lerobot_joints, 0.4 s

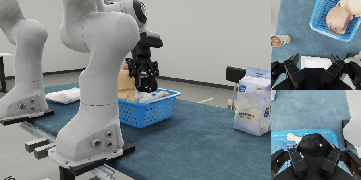R joints 7 -24 18 -165 -11 124 78, 263 -193 158, -15 -38 -91, -99 7 14, 71. L joints -1 -34 -11 -150 -7 117 16, 354 165 301, 0 0 -100, -93 -37 0, 84. Camera -433 -838 342, 69 70 -21, 71 -70 0
{"right_j1.pos": 7.3, "right_j2.pos": -23.9, "right_j3.pos": 18.4, "right_j4.pos": -164.6, "right_j5.pos": -11.4, "right_j6.pos": 123.5, "right_j7.pos": 78.4, "right_grip.pos": 83, "left_j1.pos": -1.3, "left_j2.pos": -33.9, "left_j3.pos": -11.4, "left_j4.pos": -150.1, "left_j5.pos": -7.3, "left_j6.pos": 116.6, "left_j7.pos": 16.4, "left_grip.pos": 99}

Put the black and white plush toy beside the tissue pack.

{"right_j1.pos": 7.0, "right_j2.pos": -24.3, "right_j3.pos": 17.9, "right_j4.pos": -163.3, "right_j5.pos": -11.1, "right_j6.pos": 121.4, "right_j7.pos": 77.4, "right_grip.pos": 36, "left_j1.pos": -1.3, "left_j2.pos": -33.9, "left_j3.pos": -11.4, "left_j4.pos": -150.1, "left_j5.pos": -7.3, "left_j6.pos": 116.6, "left_j7.pos": 16.4, "left_grip.pos": 99}
